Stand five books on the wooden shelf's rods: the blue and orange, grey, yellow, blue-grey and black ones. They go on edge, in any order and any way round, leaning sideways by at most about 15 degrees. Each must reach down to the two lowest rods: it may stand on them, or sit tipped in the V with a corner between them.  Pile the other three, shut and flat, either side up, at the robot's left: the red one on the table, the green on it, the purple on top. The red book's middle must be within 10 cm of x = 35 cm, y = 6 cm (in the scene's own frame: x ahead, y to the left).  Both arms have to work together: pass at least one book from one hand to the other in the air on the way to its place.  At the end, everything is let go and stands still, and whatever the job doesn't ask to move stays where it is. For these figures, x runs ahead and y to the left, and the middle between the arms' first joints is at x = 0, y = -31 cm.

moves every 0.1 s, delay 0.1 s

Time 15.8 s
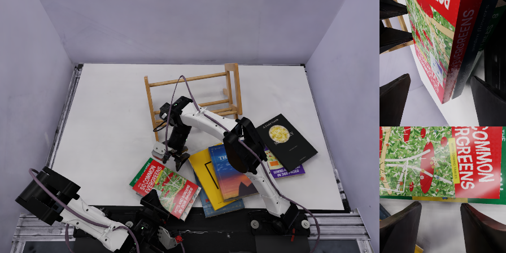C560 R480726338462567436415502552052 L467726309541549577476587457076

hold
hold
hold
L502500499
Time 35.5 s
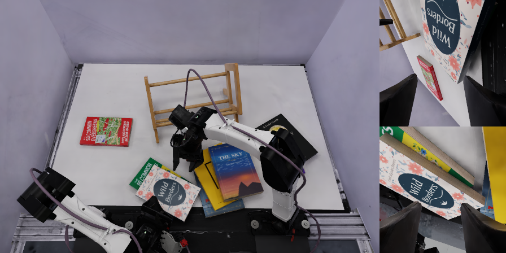C560 R492719334474596491597525496052 L470718300536558573475581447059

R495517506491525488500 L503494500513503495500
R495520507491524488500 L504496502514503495500
R495520507491522489500 L504497504513502495500
R496517507493518490500 L504496505512502494500
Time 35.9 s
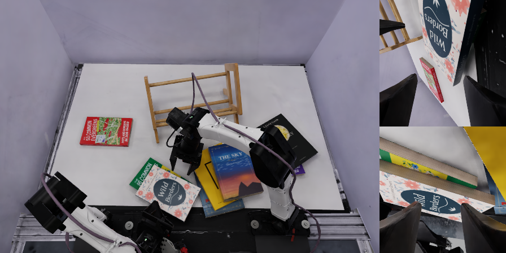C560 R490725335482597485595514473052 L471720298538553575475585453059

R496514508495515492500 L503495507511502494500
R497510507496512494500 L502495508511503495500
R497509507497510495500 L500495510511502496500
R497509507497509495500 L499496511511502497500
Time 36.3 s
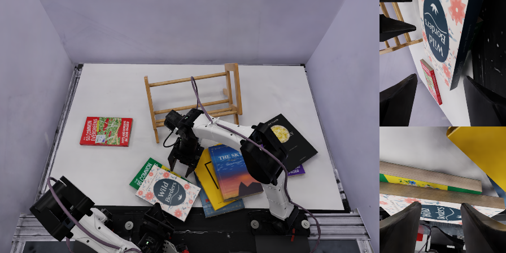C560 R490729335486597482592506461052 L473722297540550576479586454059

R497510507497508495500 L497496512512502498500
R498510506496508495500 L496496512512503498500
R498509506497507496500 L495496513512503499500
R499505505498505497500 L494494513511503499500
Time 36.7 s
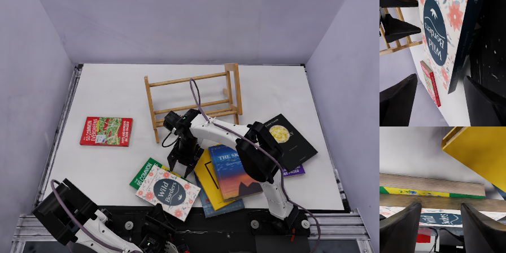C560 R489732335488597480589501455052 L474723298541548577481588456059

R499502505499503498500 L495493512510502500500
R498500505 L494492511510502500500
R498500505 L494492511510502501500
R499501505 L494492511510502501500
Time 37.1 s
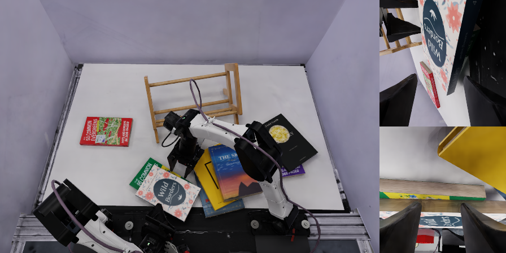C560 R489732336489597479588500453052 L474723298542547577482588456059

R500502503 L494492511510502501500
R501502501 L495492509508502501500
L497494505506501501500
L499496502
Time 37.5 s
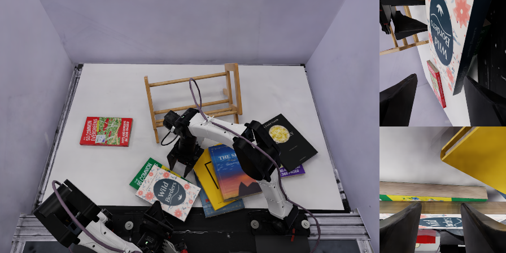C560 R489732336489597479588499452052 L472722300543541580480591464059

L500498501
hold
hold
hold
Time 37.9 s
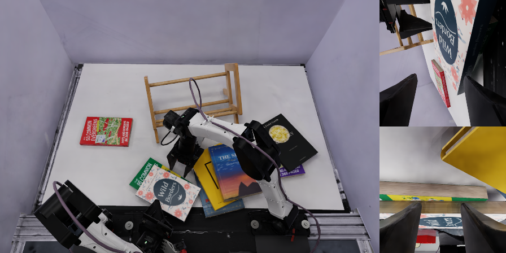C560 R489732337489597479588499452052 L472721301543540581480592466059

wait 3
L501500498
L501500498
hold
R503501500500501501500 L500514499498500500500
R505501499 L500527500
R504501498 L501531503
R502501496 L501531507
R499498495 L503522508
R497496494 L505516508
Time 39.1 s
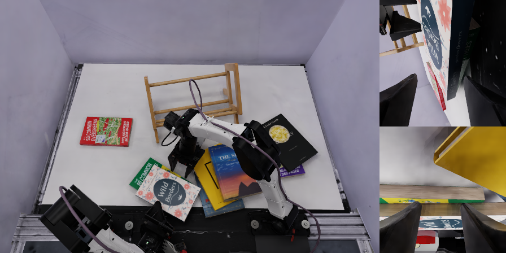C560 R490733336491597477588497452052 L473728302543541580480591465059

R496495490 L504512507
R494494488 L503509507
R490494480 L502507506
R486492475501499503500 L500505506
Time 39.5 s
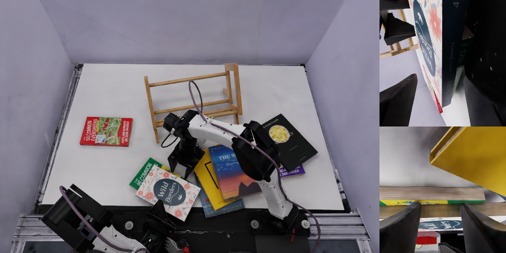C560 R489734334492597477587496451052 L474730303543542580480591464059

R484491473501500504500 L500504505
R483489471500500505500 L499503505
R487489477500500505500 L499503505
R491490485500500505500 L498502505
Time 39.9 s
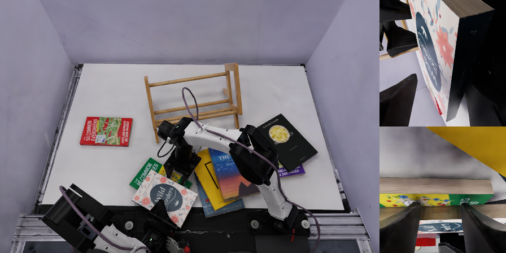C560 R486735327492597478587496452052 L475731303543542580479591464059

R494491492500500504500 L498494505
R496491496501501504500 L498486506502500499500
R497492497501500504500 L498479507502500499493
R498492498501500504500 L499474508502500499493
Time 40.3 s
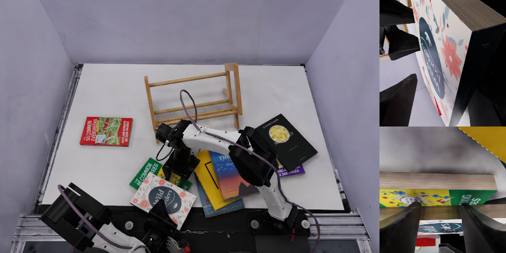C560 R485735327492597478587496451052 L475729303544542579481591462058

R499492499501500504500 L500474509503500501484
R500493499501500504500 L501474510503500501489
R499493499501500504500 L502480508504500502490
R499492499500500504500 L502486506503500501500
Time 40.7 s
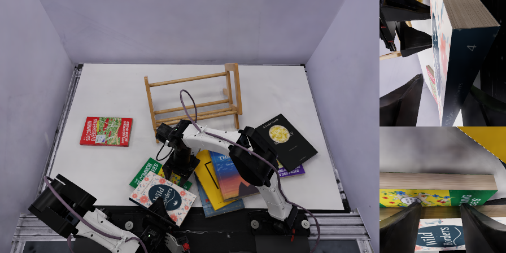C560 R485735327492597478587496451052 L475723305545543579481590462043

R499492498500500504500 L502491504504500501500
R499492498500500504500 L502493503503500500500
R499492497500500504500 L502493503
R499493497500500504500 L502494503
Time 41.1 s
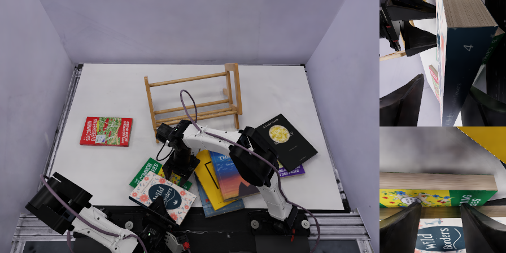C560 R485735327491597479587497451052 L475723305544543579479590463042

R498493498500500503500 L502494503
R498493498 L502495502
R498495498 L502495501502500498460
R498497498 L502496500501500498460
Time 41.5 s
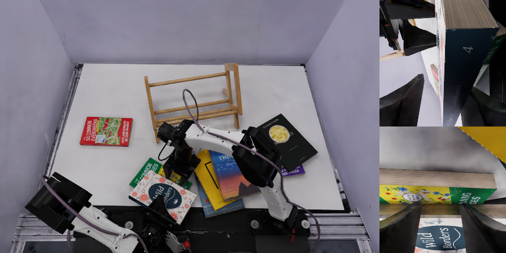C560 R485733327489597480587499451052 L475722306544542580479591464030

R498498498 L502497500501500499471
R498498498 L502499500500500499482
R498498498 L502499500500500499482
R498498498 L502499499500500499482
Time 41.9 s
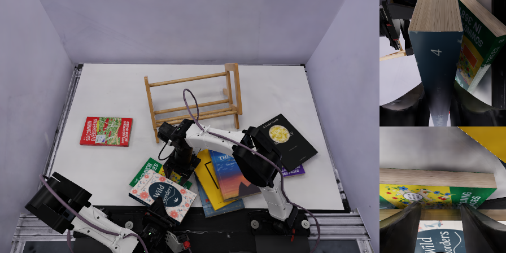C560 R485733327489597480587499451052 L475721306544541580479591464019

R502478503 L499479495
R505458508 L496460491
R504460508 L495463492
R506472508 L492477496
R512492505501499497500 L487495503503500505490
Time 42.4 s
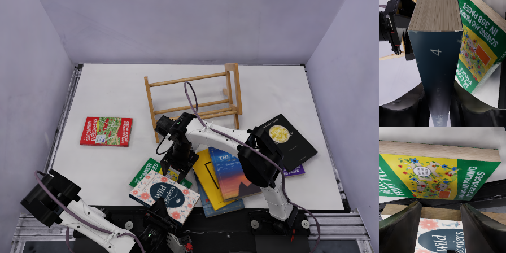C560 R483721328484596478587504451052 L477711303547541578484591461019

R513506505501499494500 L488502505503499506490
R510508507502499495500 L492503503502500504490
R509508508502500495500 L494503502502500503490
R508508508502500496500 L495504501501500503490
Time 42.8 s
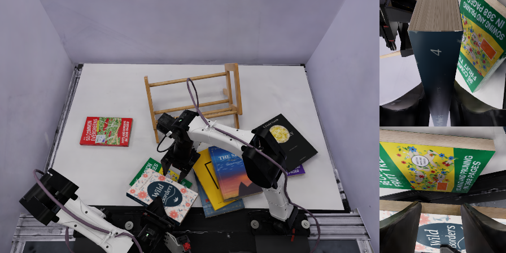C560 R484721327485596477587502452052 L475711304545541580482591463019

R506508507502500496500 L495504501
R503507505502500497500 L496504501
R501506502 L497504501
R500506501 L498504500
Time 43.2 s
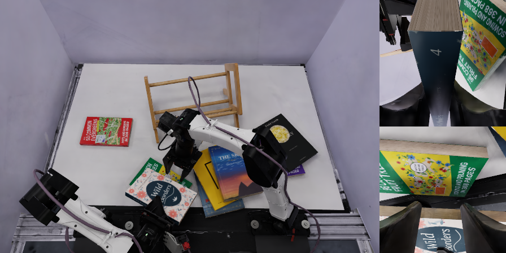C560 R486721329488597479587501451052 L474711304544541580482591464019

R499505500 L499503500
R499504499
R498502499
hold
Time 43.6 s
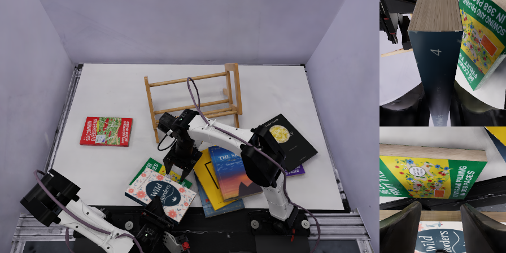C560 R486723329489597478587499451052 L474711304544541580480591464019

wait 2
R512497507503501501500 L495491502497496495490
R526495514506501500500 L491482504494493490490
R530494514506501500500 L490479505494491489490
R537487517509501501500 L490470507491489484490
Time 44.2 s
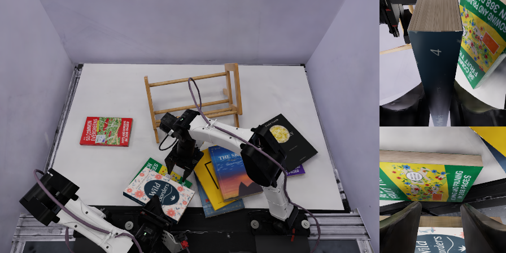C560 R491725331491597479587497450052 L472709305542541581485591462019

R537481518511500503500 L492464509490486482490
R539480515512499503500 L492461515489483480490
R538481514512499503500 L493459519489482479490
R534484512512498502500 L495460521490482479490
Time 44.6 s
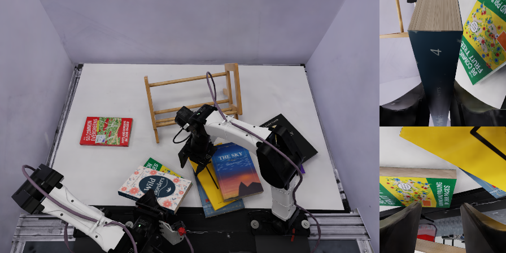C560 R503720335490599486585501448052 L470700309538541583507588453019

R531487509511498501500 L498461522491483479490
R527488507510498501500 L502462524491483479490
R525488506510498501500 L505462526491484478490
R522488505509499501500 L510463529491485478490
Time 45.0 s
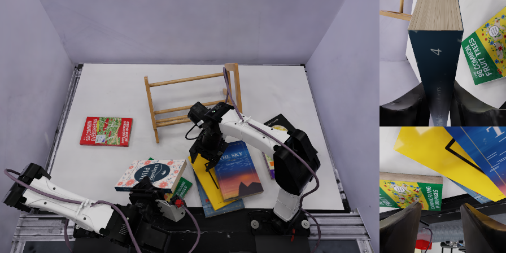C560 R511717337490599494586505449052 L467690317528542586532581451019

R520488503509499501500 L515463529491486477490
R517489502508499501500 L521463531491486476490
R516491500508499500500 L526463532492487475490
R514491500507499500500 L529464535492487474490
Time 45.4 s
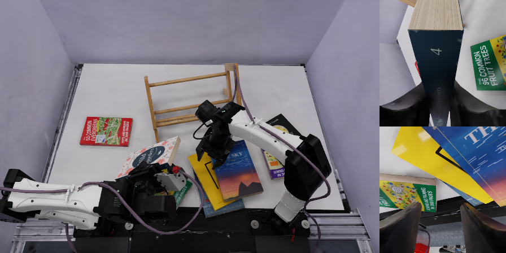C560 R515714338490600499586508449052 L467682328517545588553571454019

R513492499507499500500 L532466536493488473490
R510494499505499500500 L530472526495493477490
R510494498505500500500 L531472528496493476490
R509495498505500500500 L531471531496492475490
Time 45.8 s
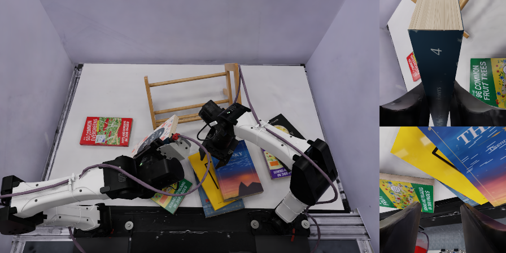C560 R517712338490599503586510450052 L471677337510548587568561458019

R509496498504500500500 L529471530497493476490
R508495497504500500500 L529470535498491475490
R507495497504500500500 L531471536498491473490
R507496497504500499500 L530471533499492474490
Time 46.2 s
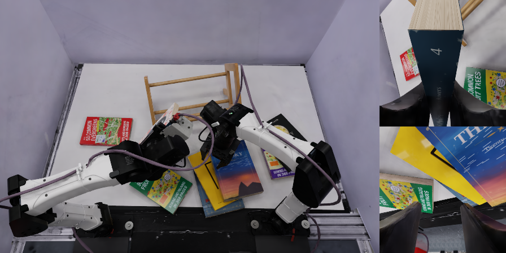C560 R518712338491599505586510450052 L474674346505552585578552464019

R507496496503500499500 L530472539500489473490
R507496495503500499500 L530473540500489472490
R507496495 L529472538500490473490
R507496494 L526475543500488474490
